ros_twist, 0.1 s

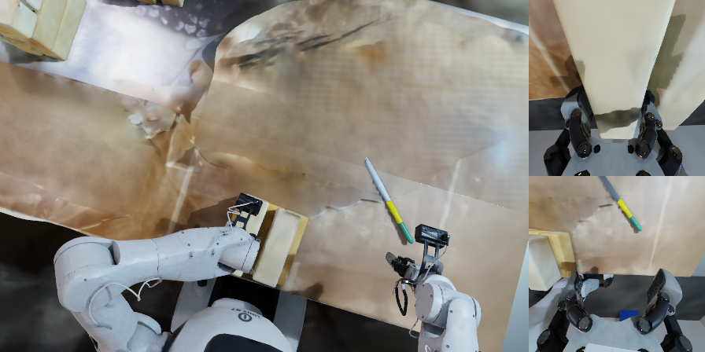R 370 -372 318, 26 0 -97, 0 -100 0, 116. L 300 67 189, 7 -1 -100, -8 -100 0, 82. Camera 412 31 1331, 6 2 -100, 28 -96 0

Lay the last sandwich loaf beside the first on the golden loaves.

right_twist: {linear: {x: 0.000, y: 0.000, z: 0.000}, angular: {x: 0.00, y: 0.00, z: 0.00}}
right_gripper: {position: 0.117}
left_twist: {linear: {x: -0.015, y: -0.023, z: -0.027}, angular: {x: -0.06, y: 0.06, z: 0.00}}
left_gripper: {position: 0.079}
